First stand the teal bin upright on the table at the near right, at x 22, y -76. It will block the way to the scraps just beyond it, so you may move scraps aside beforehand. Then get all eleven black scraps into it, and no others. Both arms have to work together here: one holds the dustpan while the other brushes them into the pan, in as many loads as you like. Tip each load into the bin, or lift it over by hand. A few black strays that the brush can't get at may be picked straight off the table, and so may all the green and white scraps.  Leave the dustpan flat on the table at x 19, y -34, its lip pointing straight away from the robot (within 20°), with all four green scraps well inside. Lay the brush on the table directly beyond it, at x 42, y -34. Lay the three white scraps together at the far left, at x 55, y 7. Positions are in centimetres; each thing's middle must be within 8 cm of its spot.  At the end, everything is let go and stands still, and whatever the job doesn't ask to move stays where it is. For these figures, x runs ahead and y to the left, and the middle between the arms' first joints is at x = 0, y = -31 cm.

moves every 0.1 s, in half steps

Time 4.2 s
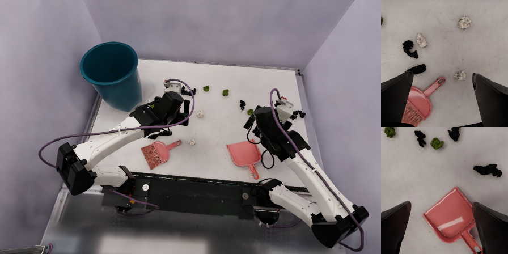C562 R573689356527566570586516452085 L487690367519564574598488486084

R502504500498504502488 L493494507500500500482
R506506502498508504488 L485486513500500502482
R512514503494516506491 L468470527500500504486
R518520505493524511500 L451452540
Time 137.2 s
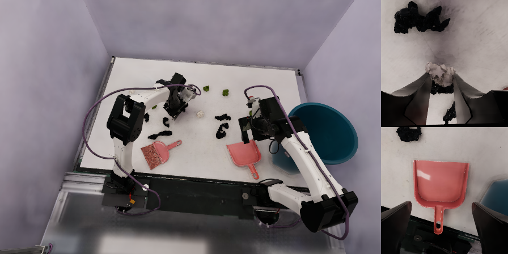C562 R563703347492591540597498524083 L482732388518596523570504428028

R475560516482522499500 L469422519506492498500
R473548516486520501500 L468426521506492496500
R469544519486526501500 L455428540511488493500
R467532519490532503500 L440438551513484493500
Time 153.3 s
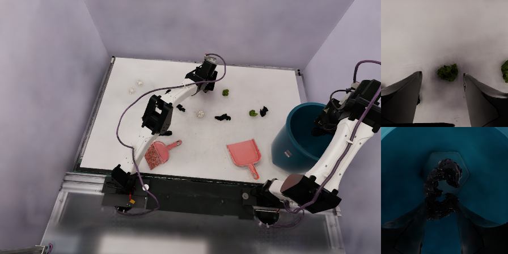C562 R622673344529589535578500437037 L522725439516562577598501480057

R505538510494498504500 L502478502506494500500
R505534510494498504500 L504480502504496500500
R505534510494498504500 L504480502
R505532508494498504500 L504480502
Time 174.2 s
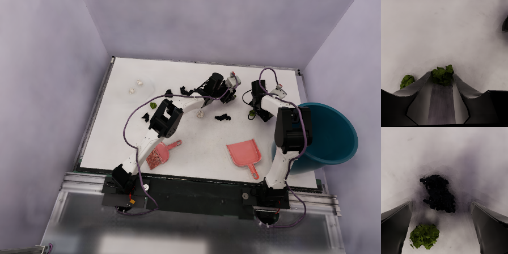C562 R601739400554579529549499413080 L563729422584534542545499411025

R505490516
R503488516
R503486516
R503484516
R503486516
R503486516
R503486516
R503484516
R503484516
R503486516
R503486516
R503488514
R503486514
R503488514
R503488514
R503488514
R501488514
R501488514
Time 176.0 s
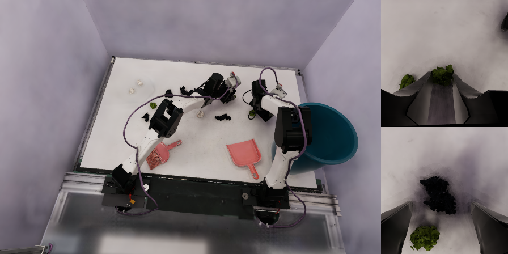C562 R601739401554579529550498413080 L563729421584535542545499411025

R501488512
R501492508
R501492508
R501492508
R501492508
R501492508
R501492508
R500492506
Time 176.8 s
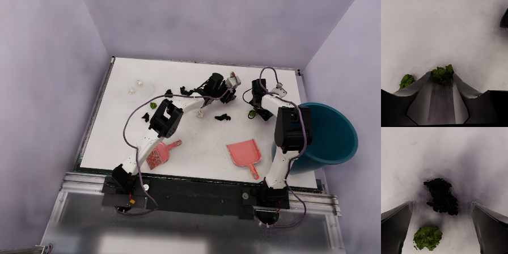C562 R601738402554578530550499413080 L563729421584535542545499411025

R500496504
hold
hold
R500500500500500500494
R500500498500500500494
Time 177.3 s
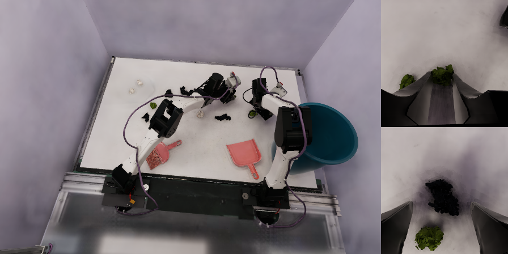C562 R601737402554578531550499413077 L563729421584535542545499411025

R500500498500500500488
R500500498500500500488
R500500498500500500488
R500500498500500500488
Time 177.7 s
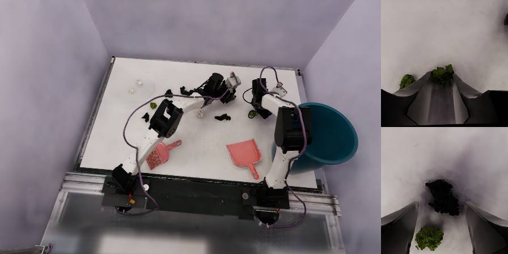C562 R601737402554578531550499413061 L563729421584535542545499411025

R500500498500500500488
R500500498500500500488
R500500498500500500488
R500502498500500500488
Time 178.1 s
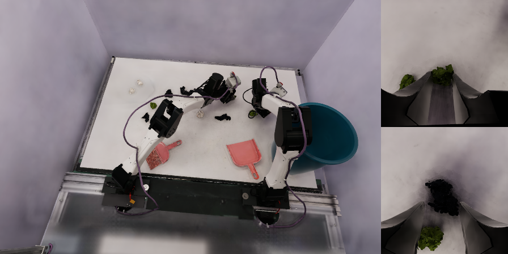C562 R601737402554578531550499413044 L563729421584535542545499411025

R500502498500500500488
R500500498500500500489
R500502498500500500493
hold
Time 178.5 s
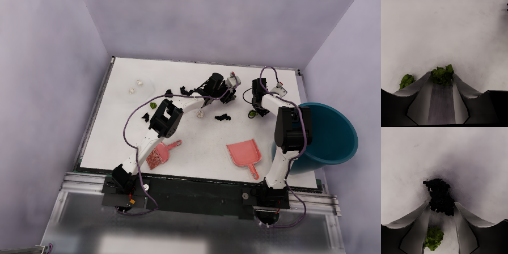C562 R601737402554578531550500413032 L563729421584535542545499411025

hold
hold
R501488492496500500495 L500498500500500500521
R501474484496500500495 L500496500500500500521
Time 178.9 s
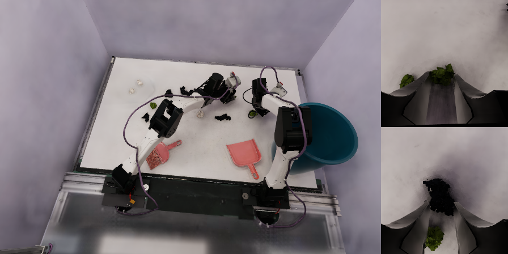C562 R601737402554578531550499413029 L563729421584535542545499411037

R503452482496500500495 L498496500500500500517
R501428484496500502495 L498494500
R502408474498496504495 L500486500
R499394466500492506495 L498478500
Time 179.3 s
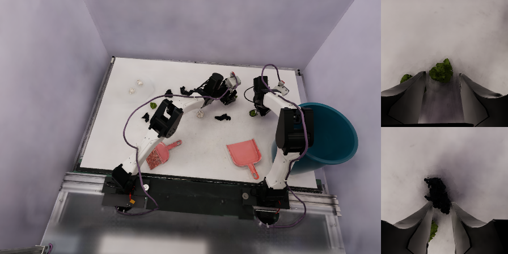C562 R602732399554579528550497413023 L563730421584535542545499411046

R496384452500484506495 L494456496498498502537
R490382445498478506495 L490434495498498502537
R500500500500500500495 L500500500500500500527
R500500500500500500495 L500500500500500500500
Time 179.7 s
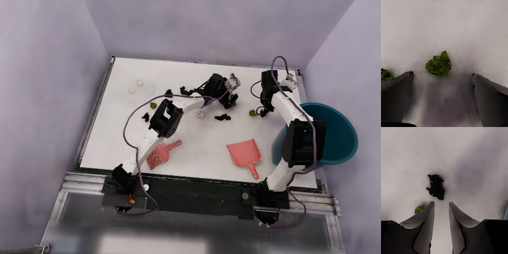C562 R603717397553578534554500416017 L562732420582540540545497411083

R500528506496504500495 L502490504
R498506498498502502495 L502490504
R498488498504502502495 L502488504
R498488498504502502540 L502488504
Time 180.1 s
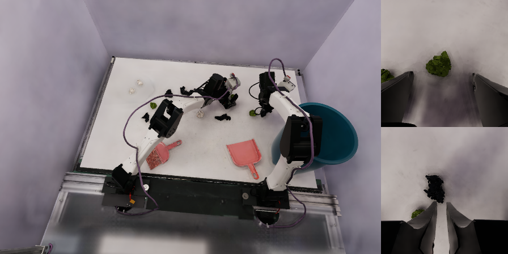C562 R603721397553578532554498416015 L562732420582540541545497411083

R498488498504502502540 L502488504
R498488498504502502539 L502488504
R498486498504502502510 L502488504
R498488498504502502507 L502490504
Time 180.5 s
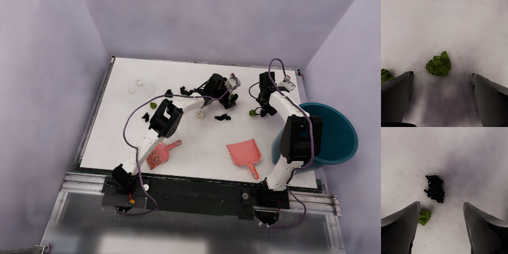C562 R603721397553578532554498416059 L562732420582540541545497411083

R498488498 L502490504
R498488498 L502490504
R498488498 L502490502
R498488498 L502492502
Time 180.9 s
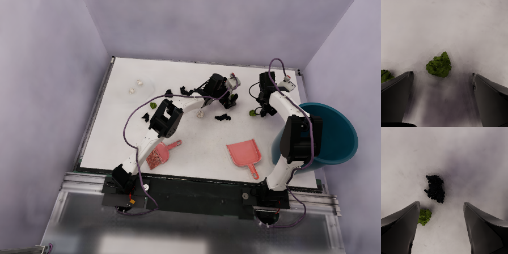C562 R603721397553578532554498416059 L562732420583539541545497411083

R498490498 L502492502
R498494498 L502492504
L502492502
R498504498 L502492502
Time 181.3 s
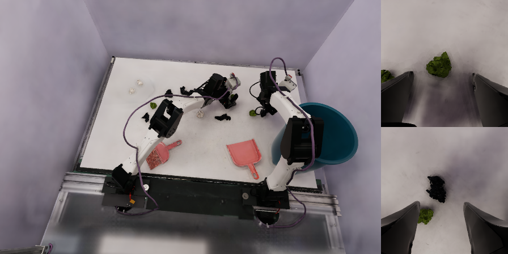C562 R603719397553578534553500415059 L562732420583539541545497411083

R498504496 L502492502
R498504496 L502492502
R498504496 L502492502
R500504498 L502492502
R500504498 L502492502
R500504498 L502492502
R498504498 L502492502
R500510502500502498500 L502492502
R500514506502502494500 L502492502
R501530516507508487500 L500494502
R506548524513514481500 L500494502
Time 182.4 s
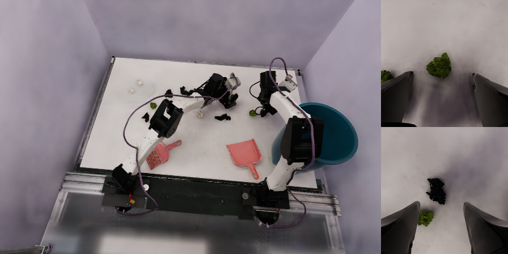C562 R604718398556576534551501414059 L562732420583539541545497411083

R504566526513514481500 L500494502
R502578524509512483500 L500494502
R504574520507510485500 L500494502
R503552516507508489500 L500494502
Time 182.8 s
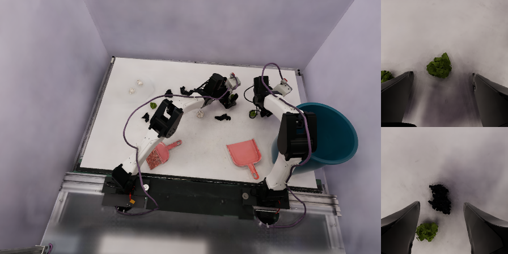C562 R605726401563570534547502412059 L562732420583539541545497411083

R501544512505506492500 L500494502
R501542508502504494500 L500496500
R500548504 L500496500
R498554498496500496500 L500496500
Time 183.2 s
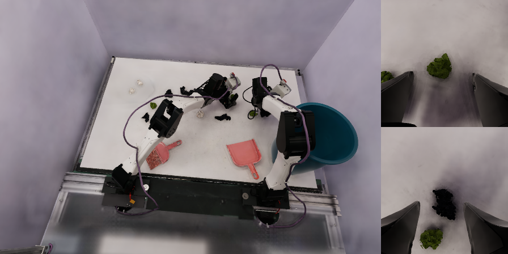C562 R605727403564567536545505411059 L562732420583538541545497411083

R498554496494500496500
R498552496494500496500
R498550498494500496500
R498546496494500496500
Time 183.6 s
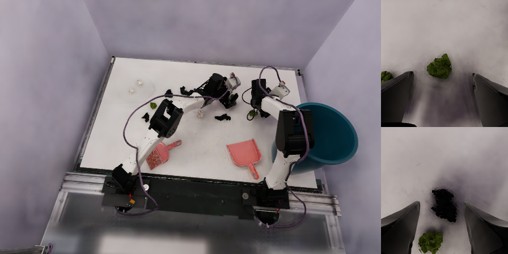C562 R605730403565567536545505411059 L562731420583538541545497411083

R498542494494500496500
R497538492494500496500
R497536492494500496500
R497536492494500496500
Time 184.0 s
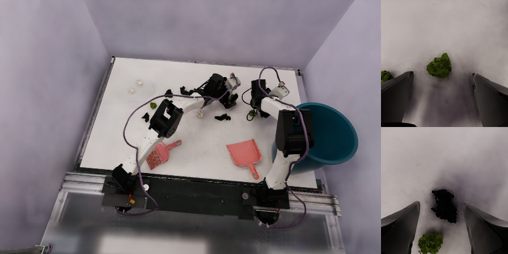C562 R605730403565567536545505411059 L562732420583538541545497411083

R497536492494500496500 L500496502
R497536492494500496500 L500496500
R495536492494500498500 L500494502
R495536492494500498500 L500494502
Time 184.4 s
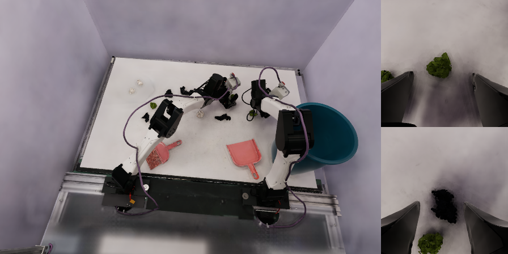C562 R606730403565567536544505411059 L562732420583538541545497411083

R495534492494498498500 L500494502
R495534492492498497500 L500494502
R495534492492498497500 L500494502
R496532494492498497500 L500494502
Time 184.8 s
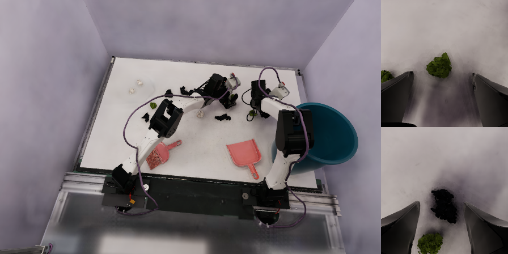C562 R606731403565567536544505411059 L562732420583538541545497411083

R496532494492498497500 L500494502
R496532494492498497500 L500494502
R496532494492498497500 L500496502
R496532494492498497500 L500494500
R498530494494498498500 L500494500
R500520494 L502496500
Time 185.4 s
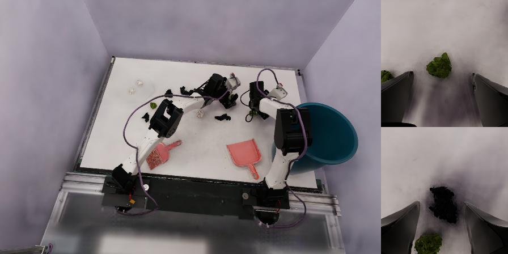C562 R605734402565568535545503411059 L562732420583538541545497411083

R502508496 L500496500
L500496500
R502502500498500498500 L500496500
R504504500 L500494502
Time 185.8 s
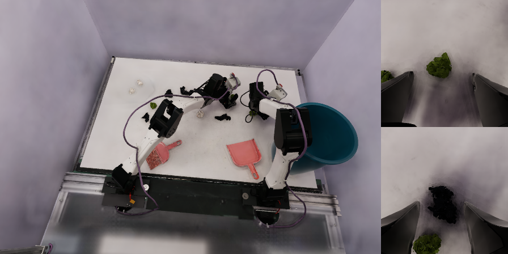C562 R605735402565568535545503411059 L562732420583538541545497411083

R504508500496500496500 L500494500
R506510500496498496500 L500494500
R504506502 L502496500
R504500502 L500496500
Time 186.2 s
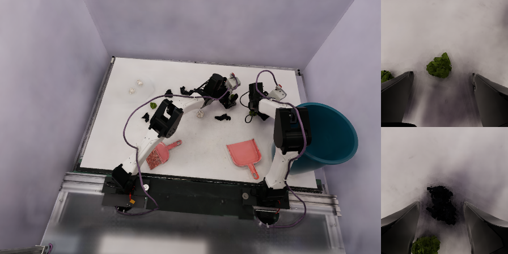C562 R605736402565568534545501411059 L562732420583538541545497411083

R502496502 L500494502
R502494500500500500500 L500496500
R500492500 L500496500
R500490500 L500494502
R500490500 L500496500
R500490500 L500496500
R500490500 L502496500
R500490500 L500494500
R500490500 L500494502
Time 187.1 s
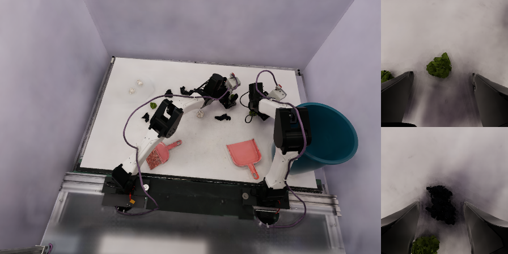C562 R605736401565568533545501411059 L562732420583538541545497411083

R500488502 L500496502
R500488504 L500496500
R500488506 L500496502
R498486506 L500494500
R498486506 L502494500
R500486506 L500496500
R501486508 L500496502
R501486508 L500494500
R499486508506500500494 L500496500
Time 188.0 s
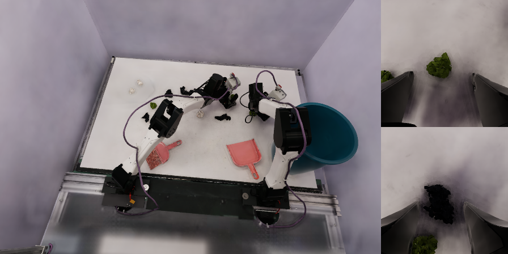C562 R605737401566568533545499411059 L562732420583538541545497411083

R499486508506500500494 L500496500
R501486508506500502488 L500496500
R501486508506500502488 L500496500
R501486508506500502488 L500496500
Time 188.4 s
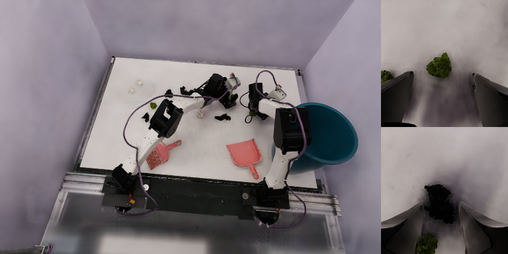C562 R605737401566568533545499411044 L562732420583538541545497411083

R501486508506500500488 L500496500
R501486508506500502488 L500496502
R501486508506500502489 L500496500
R501486508506500502494 L500496500
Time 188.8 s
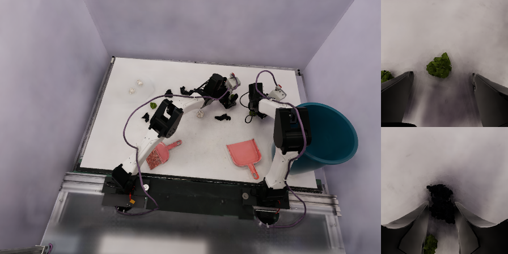C562 R605737401566568533545499411033 L562732420583538541545497411083

R501486508506500500495 L500496502
R501486508 L500496500
R500488506 L500496502
R500488506504500500506 L500496502
R500488506 L500496502
R500488506 L500496500
R500488506 L500496500
R500488506 L500496500
R500488506 L500496500
R500488506 L500496502
R501476508504500500508 L500488500
R503466512 L500480500
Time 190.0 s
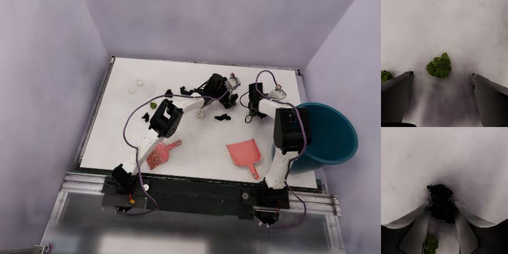C562 R605736401566568533545500411033 L562732420583538541545497411083

R505444510502498500500 L498458500
R506426504 L496434498500500502500
R511418481496494500500 L483412491494496506500
R513420461490490503500 L473390486493492511500
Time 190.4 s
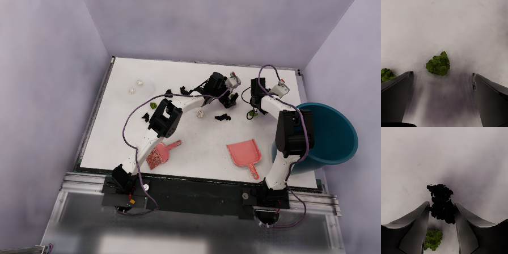C562 R605726402565567536546502411033 L561729419582542540545496411083

R508422451488484503500 L456396477489488517500
R504424450486480503500 L442414475486482523500
R498446454486480503500 L442450475484482525500
R487450461484476503500 L437492471478482530500
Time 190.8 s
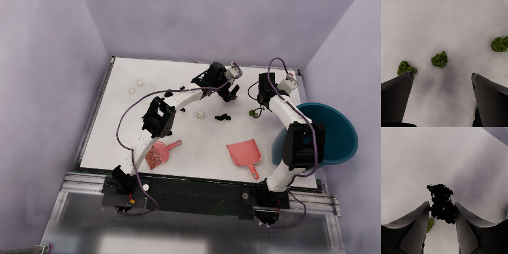C562 R606710398563566541552503414033 L556713417577547543550497413083

R481452467484474505500 L435520467475480534500
R476444472484472505500 L431532463473480536500
R476448482488476505500 L441520469478482530500
R475434486492476505500 L443502468482482528500
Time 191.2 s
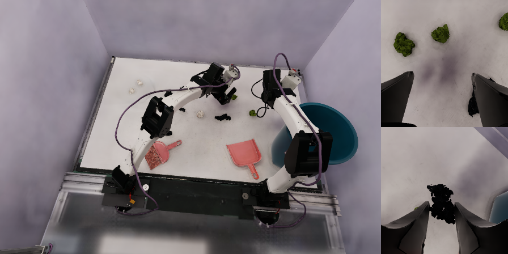C562 R604701394559568544559501419033 L548718413567562541555496417083

R473432484492474505500 L443490466482482526500
R470426482490472503500 L437490463480480528500
R471440486492476503500 L447492468484482523500
R469436484492474503500 L447492468484482525500
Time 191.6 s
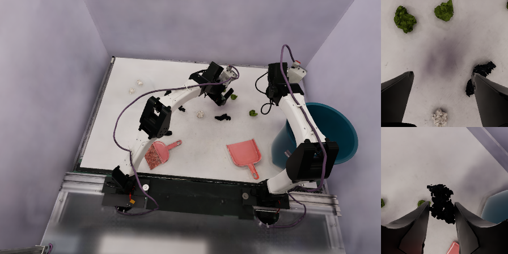C562 R601689393555567549566501425033 L541718409557572540561496421083

R467438483490472503500 L445492466484482525500
R464430481490470505500 L439490463480480528500
R469440484492474505500 L447490466484484523500
R468438482492474505500 L445488466484482525500
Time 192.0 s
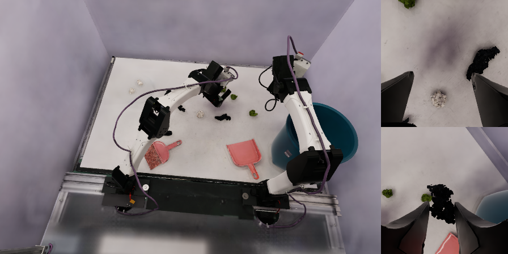C562 R598677391550568554572501431033 L534719406547580538566497425083

R467438483492472503500 L441490465482482528500
R463430483492470503500 L435490461480480530500
R465444487492474505500 L445494464484482525500
R482452471490478505500 L437510459480482530500
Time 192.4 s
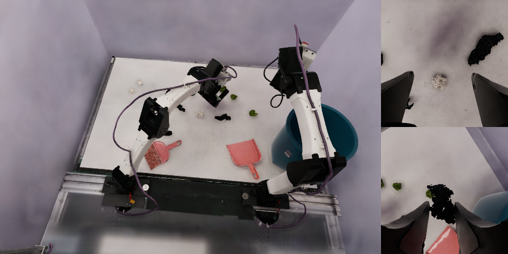C562 R594664389545567559579502438033 L529717403538585536570499429083

R499462458486480505500 L428518456477480534500
R506470455486482505500 L430514457478480532500
R523480442486488505500 L439520465482482528500
R537490431489492507500 L445538468484484525500
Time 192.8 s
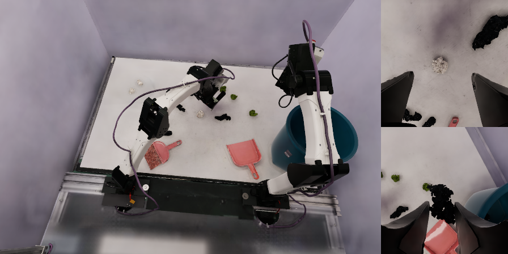C562 R596659382542569559581500442033 L522718398528591531574501433083

R542504422487494507500 L449548470484486525500
R546510422487494507500 L456556475486488521500
R542520426485494507500 L467554483491490517500
R543526432483492509500 L473558488493492513500
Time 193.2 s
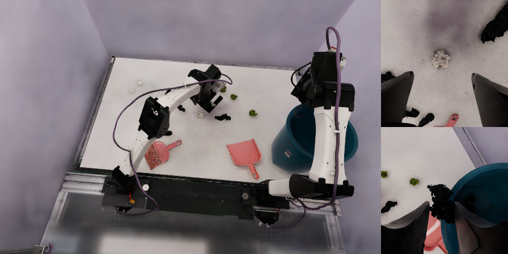C562 R606655369543570556579501439033 L518725395520594526576502435083

R527530456485492509500 L481544493497494508500
R527528456485490509500 L488530503500494506500
R528526454485490509500 L490526505502494504500
R538524443485492511500 L490530503502494504500
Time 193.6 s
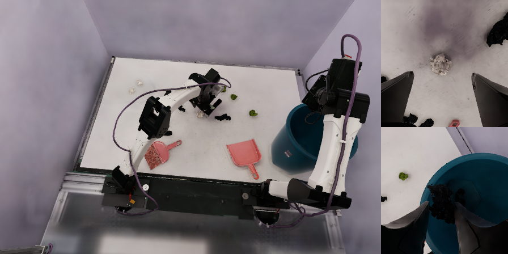C562 R613655360543573553578500437032 L518730395520595526576502435083

R531522455489492509500 L486528499500494506500
R525526456487490511500 L488520499500494506500
R527530456487488513500 L490512503502494504500
R531534457485490515500 L488514501500494504500
